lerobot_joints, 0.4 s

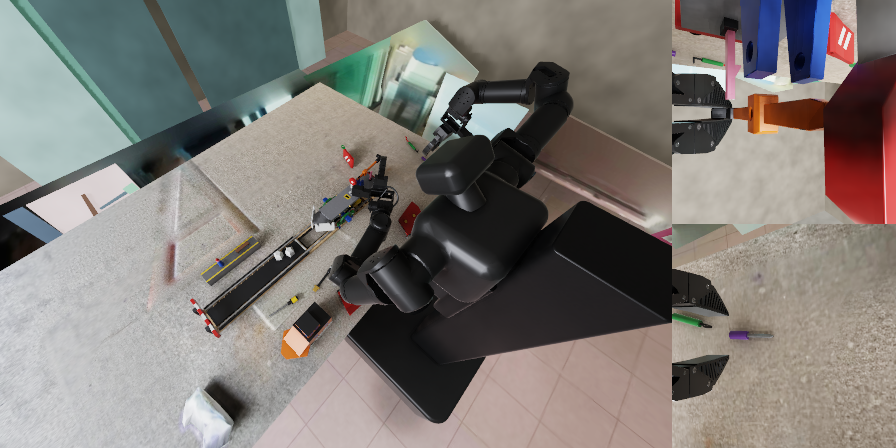R joints -15 -103 36 -97 69 -52 11, 347 -551 70, 26 -2 -96, 9 100 0, 47. L joints -29 10 -75 -93 114 -21 1, 421 -270 153, 56 -83 0, 0 0 100, 12. Camera -38 468 996, 38 -36 -85, -70 -71 -1
{"right_j1.pos": -14.6, "right_j2.pos": -103.3, "right_j3.pos": 36.0, "right_j4.pos": -96.5, "right_j5.pos": 69.1, "right_j6.pos": -51.7, "right_j7.pos": 10.9, "right_grip.pos": 43, "left_j1.pos": -28.6, "left_j2.pos": 9.6, "left_j3.pos": -75.2, "left_j4.pos": -93.5, "left_j5.pos": 114.5, "left_j6.pos": -21.1, "left_j7.pos": 1.0, "left_grip.pos": 11}

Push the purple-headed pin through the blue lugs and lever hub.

{"right_j1.pos": -13.8, "right_j2.pos": -99.3, "right_j3.pos": 37.6, "right_j4.pos": -94.7, "right_j5.pos": 70.1, "right_j6.pos": -47.9, "right_j7.pos": 13.1, "right_grip.pos": 36, "left_j1.pos": -28.6, "left_j2.pos": 9.6, "left_j3.pos": -75.2, "left_j4.pos": -93.5, "left_j5.pos": 114.5, "left_j6.pos": -21.2, "left_j7.pos": 1.0, "left_grip.pos": 0}
